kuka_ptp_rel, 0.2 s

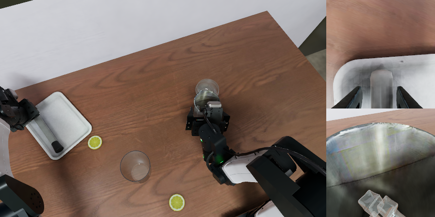R joints 14 103 20 58 32 15, 376 -254 75, 87 -34 -35, -36 -93 -1, 91. L joints 8 154 139 -49 4 -13, 610 334 36, 45 0 -89, 32 -94 16, 35. Camera 155 -14 760, 38 -14 -91, -37 -93 0

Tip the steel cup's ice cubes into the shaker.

R: PTP_REL {A1 -0.37, A2 0.96, A3 1.00, A4 0.00, A5 -0.51, A6 -0.27}
L: PTP_REL {A1 -0.01, A2 -0.33, A3 0.46, A4 -0.36, A5 -0.07, A6 0.03}
L: GRIP(35.4)
